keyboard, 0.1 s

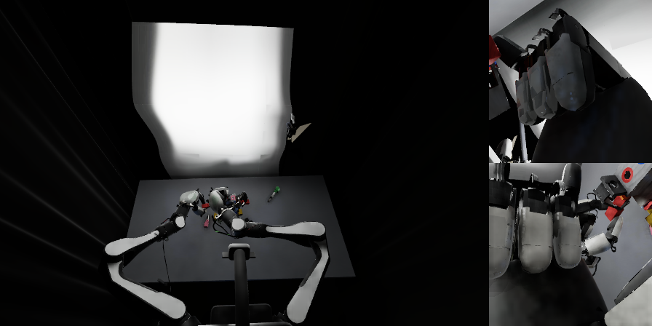R -51 956 542, 23 79 57, 84 14 -53, 90, tips 24 135 75, 29 18 84, 25 75 10, 40 75 -2, 55 74 -17. L -188 1083 548, 87 46 18, -20 0 98, 23, tips 35 -98 69, 35 -48 71, 16 -73 11, 30 -72 -4, 44 -72 -18. Camera 1192, 2 79 62, 100 -3 0

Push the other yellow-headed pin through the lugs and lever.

R> a4 w1 i2 q1 l1 z5 L> x23
